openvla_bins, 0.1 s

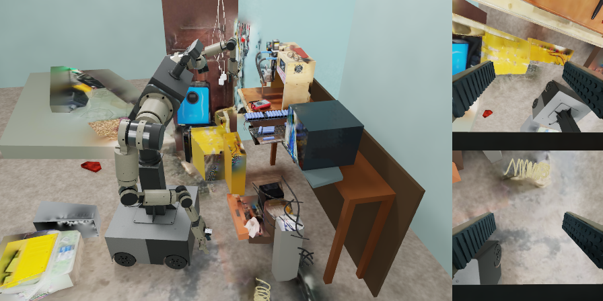R -90 488 1686, 30 81 51, -8 56 -83, 76. L 47 -485 2432, 0 82 57, 44 51 -74, 76. Base. Head 0 52. Camera 1127, 0 -82 -57

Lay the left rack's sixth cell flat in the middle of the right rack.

128 128 128 128 128 128 255 128 128 128 128 128 128 255 129 124 126 128 128
